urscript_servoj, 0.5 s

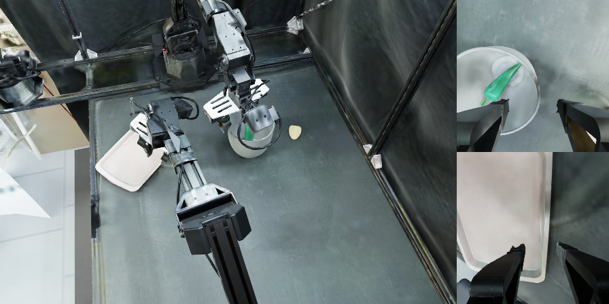R joints 9 49 -43 8 72 53, -133 117 50, -17 16 -97, 68 -69 -24, 34. L joints 11 8 7 1 76 -10, 72 100 144, 0 1 -100, -94 -34 -1, 50. Camera -68 -449 847, 12 55 -82, 97 -23 -1
servoj([0.1609, 0.8512, -0.7424, 0.1462, 1.2523, 0.9172]) # right
rq_move(116) # right
servoj([0.1853, 0.1322, 0.1166, 0.0122, 1.3216, -0.1745]) # left
rq_move(51) # left

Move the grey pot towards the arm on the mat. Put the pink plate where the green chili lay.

servoj([0.1503, 0.9140, -0.7912, 0.1462, 1.2510, 0.9053]) # right
rq_move(117) # right
rq_move(52) # left
